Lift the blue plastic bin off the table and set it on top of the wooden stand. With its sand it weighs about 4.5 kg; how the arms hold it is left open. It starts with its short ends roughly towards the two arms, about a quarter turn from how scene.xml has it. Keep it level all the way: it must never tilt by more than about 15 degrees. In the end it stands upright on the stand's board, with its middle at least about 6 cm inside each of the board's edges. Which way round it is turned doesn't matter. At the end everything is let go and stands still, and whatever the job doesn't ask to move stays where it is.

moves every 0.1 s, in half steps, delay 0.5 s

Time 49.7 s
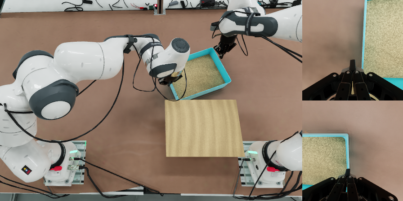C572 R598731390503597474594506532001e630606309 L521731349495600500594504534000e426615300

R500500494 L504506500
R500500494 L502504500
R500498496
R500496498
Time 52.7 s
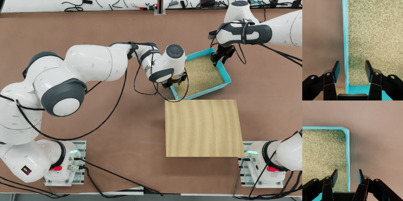C572 R598742384503596474594506533055e629607311 L530742351509600501593491536056e429621303

R494516510 L498504502
R494516510498498502460 L498504504504504500460
R494514510498498502460 L498504504504504500460
R496512510500498502460 L496504504504502500460
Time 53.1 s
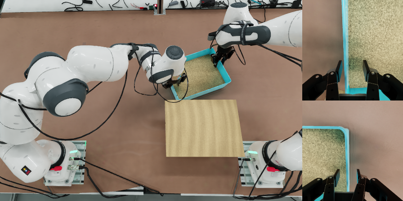C572 R598744384503596474594506534045e629608311 L530744351509600501593491536046e429622304

R496506510500498502472 L496504502502502502472
R498502506500498502487 L510498506504500496488
R500500500500500500500 L500500500500500500500
hold
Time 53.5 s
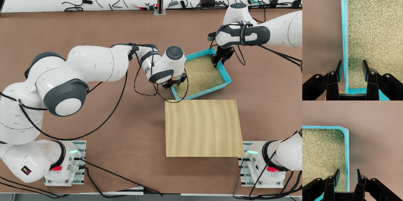C572 R598745384503596473594506534037e629609312 L530745351510600502593490536037e429622304

hold
R500500500500500500514 L500500500500500500514
R500494500500500500496 L502492500500500500496
R500488500 L502484502
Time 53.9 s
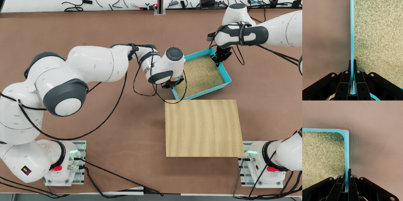C572 R597746385503596473594506535005e629610313 L527746351507600501593493535005e429622304

R500482500500500500486 L504478502500500500485
R500478496 L506470504
R500470498 L506462506
R500462500 L508452508
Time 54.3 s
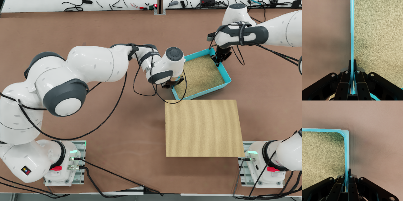C572 R597746385504596473594506535005e629610313 L527746351507600501593493535005e429622304

R502452502 L508442510
R502444504 L510430514
R502436510 L510424518
R502430514 L510416522
R502418518 L510406528
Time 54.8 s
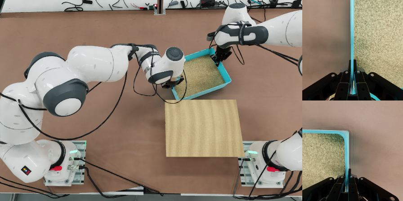C572 R597746386504596474593506535005e629610313 L527746351507600501593493535005e429622304

R502408522 L512396530
R504394522 L512384532
R506380520 L514372532
R508370516 L516362528
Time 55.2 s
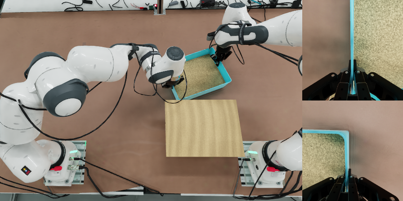C572 R597745386504596473593506535005e629610313 L527745351506600501594494535005e429622304

R508364510 L516356522
R506360504 L514352516
R504356498 L512350512
R504368492 L510360506500502494495
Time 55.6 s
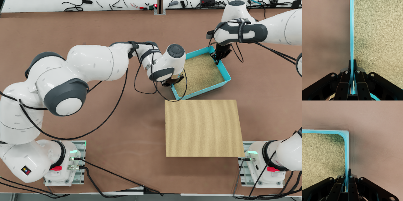C572 R597744389504596473593506536005e628611314 L527744353505600501593495535005e429622304

R504364488 L510358504502502494495
R504362486 L510354502502502494495
R504356486 L510350502500502494495
R504366484 L508358502500504494495
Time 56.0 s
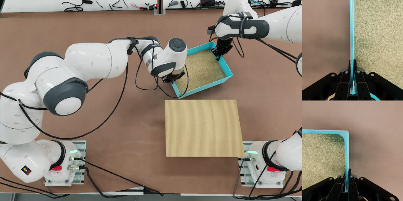C572 R597739392504596473593506536005e629611314 L528739356504600501593496536005e429622304

R502362484 L508356502500504494495
R502360484 L508354502502504494495
R502356482 L508350500502504492495
R502366482 L508360498502504492495
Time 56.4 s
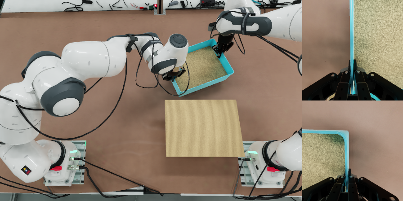C572 R597734393504596473593506536005e629610313 L528734357504600501593496536005e428620303

R500362480 L506356498500504492495
R500360480 L506354498500504494495
R500356480 L506348496500504494495
R498366480 L506358498500504494495
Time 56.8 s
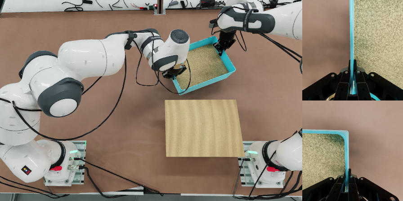C572 R597729394505596473593506536005e629609312 L528729358504600501593496536005e428619302

R498364480 L504356496502504492495
R498360478 L504356496502504492495
R498356478 L504350494500502492495
R498366478 L504360494500502494495
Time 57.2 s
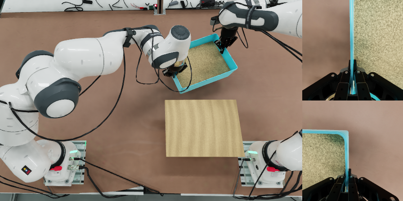C572 R598724394505596472593506536005e629607311 L528724358504600501593496536005e427617302

R496362478 L504356494500504494495
R496360478502504504495 L504354494502504492495
R496356478 L504350494500504492495
R496352476502504504495 L504346494502504492495
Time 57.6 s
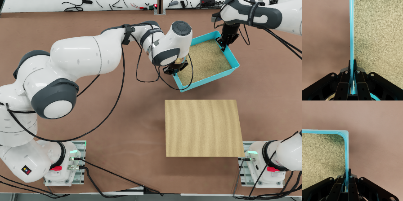C572 R598719394505596472593505536005e630606309 L528718358504600501593496536005e426616301

R496364476502504504495 L502358494502504492495
R496362474504504504495 L502356490502504492495
R496362470504504504495 L502356488500504492495
R497360464502504504495 L502352480500504492495
